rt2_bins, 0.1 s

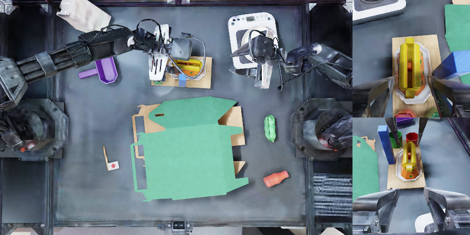R 195 -159 119, 9 78 -62, 99 -12 -1, 37. L 206 -1 87, -4 -58 -81, -99 12 -4, 45. Camera 2 4 852, 4 1 -100, 0 -100 -1

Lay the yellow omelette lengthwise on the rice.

0 128 135 124 125 128 128 106 131 135 134 129 130 130 73
